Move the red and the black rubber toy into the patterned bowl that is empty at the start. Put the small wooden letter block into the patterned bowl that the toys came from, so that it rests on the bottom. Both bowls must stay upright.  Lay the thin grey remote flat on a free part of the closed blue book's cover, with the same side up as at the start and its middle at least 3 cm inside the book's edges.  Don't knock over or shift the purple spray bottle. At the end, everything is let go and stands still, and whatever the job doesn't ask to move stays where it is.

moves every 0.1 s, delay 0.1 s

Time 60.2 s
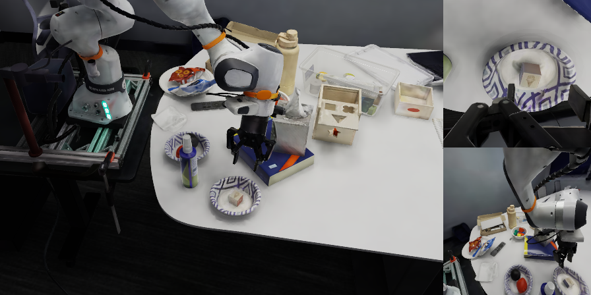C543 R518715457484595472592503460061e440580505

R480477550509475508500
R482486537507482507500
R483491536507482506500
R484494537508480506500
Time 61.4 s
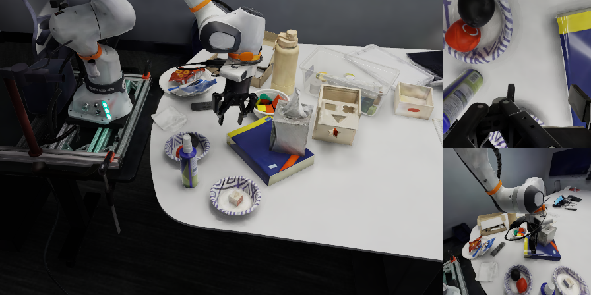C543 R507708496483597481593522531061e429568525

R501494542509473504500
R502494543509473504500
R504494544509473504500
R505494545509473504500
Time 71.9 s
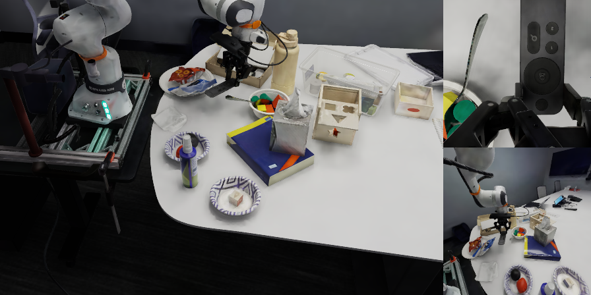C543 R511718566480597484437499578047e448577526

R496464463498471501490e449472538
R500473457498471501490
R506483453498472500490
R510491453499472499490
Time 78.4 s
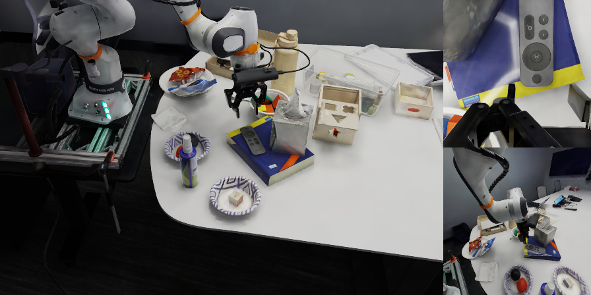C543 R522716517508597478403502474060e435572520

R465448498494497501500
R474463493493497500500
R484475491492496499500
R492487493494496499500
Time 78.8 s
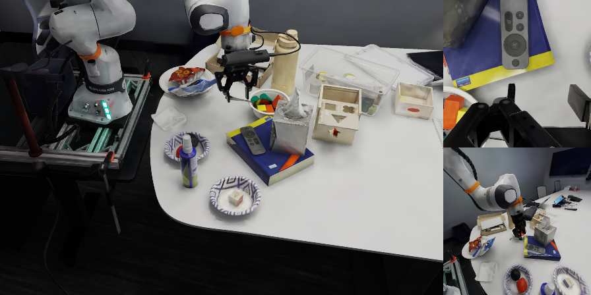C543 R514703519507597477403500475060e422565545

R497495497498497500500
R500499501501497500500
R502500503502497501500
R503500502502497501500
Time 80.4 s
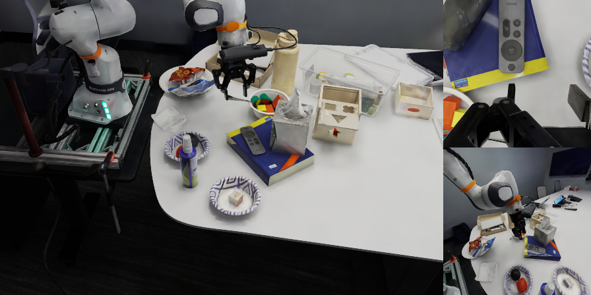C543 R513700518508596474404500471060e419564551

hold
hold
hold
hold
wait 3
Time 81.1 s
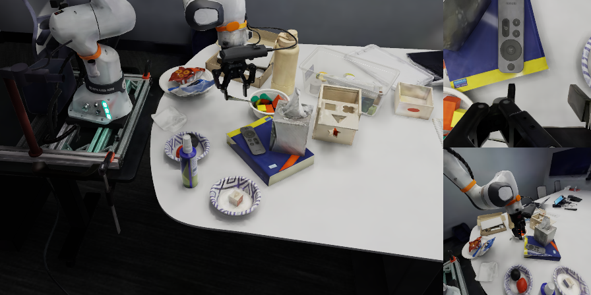C543 R513701518508596474404500471060e419564551

hold
hold
hold
hold
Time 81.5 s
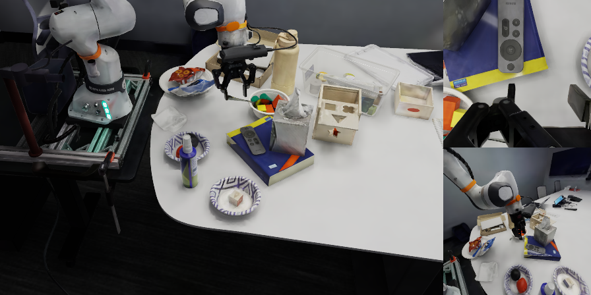C543 R513700518507596474404500472060e419564551

hold
hold
hold
hold
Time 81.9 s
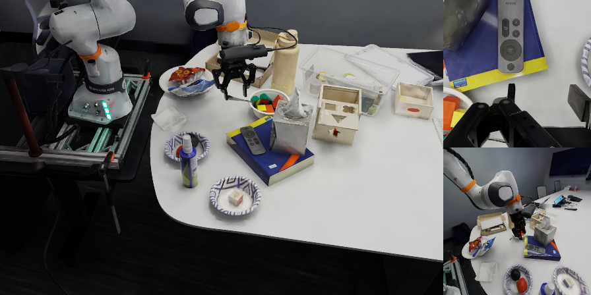C543 R513700518507596474404500472060e419564551

done
